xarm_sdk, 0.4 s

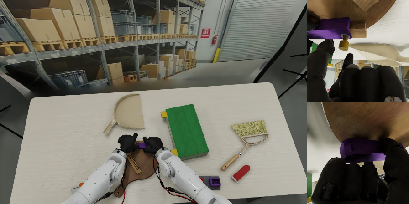R 524 82 26, 12 78 -61, -99 15 0, 33, tips 10 -115 205, 13 -159 199, -3 -123 128, 10 -123 116, 29 -121 107. L 537 133 69, 21 -63 -74, 98 16 14, 37, tips -9 122 222, -7 165 205, -14 122 126, 0 125 114, 14 123 106. Camera 61 51 1369, 49 -2 -87, -7 -100 -1
right.set_servo_cartesian([523.7, 82.0, 26.3, 179.8, 52.2, -98.9])
right.set_gripper_position(293)
right.move_thumb(10.2, -114.6, 204.7)
right.move_index(13.3, -159.5, 198.5)
right.move_middle(-3.3, -123.0, 127.8)
right.move_ring(9.8, -123.1, 116.3)
right.move_little(29.3, -120.9, 107.2)
left.set_servo_cartesian([537.3, 133.4, 68.5, 169.1, 40.7, 92.1])
left.set_gripper_position(347)
left.move_thumb(-8.6, 121.7, 222.1)
left.move_index(-6.8, 164.7, 205.1)
left.move_middle(-13.9, 122.4, 125.7)
left.move_ring(-0.3, 125.0, 114.2)
left.move_little(14.2, 123.2, 105.6)

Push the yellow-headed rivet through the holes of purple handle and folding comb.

right.set_servo_cartesian([523.7, 81.9, 26.3, 179.8, 52.1, -98.9])
right.set_gripper_position(276)
right.move_thumb(10.2, -114.5, 204.8)
left.set_servo_cartesian([550.2, 141.0, 82.3, 177.2, 28.6, 94.7])
left.set_gripper_position(373)
left.move_thumb(-8.3, 122.0, 222.0)
left.move_index(-6.6, 164.4, 205.0)
